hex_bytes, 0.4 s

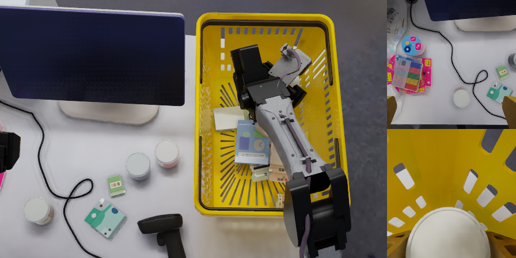R 216 1011 472, 55 68 48, 70 -6 -71, 54. L -360 773 254, 5 89 46, 99 1 -12, 94. Camera 1088, 0 94 33, 100 0 0

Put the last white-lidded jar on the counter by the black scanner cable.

8867DC7BA818840838DE4800800800800800800000
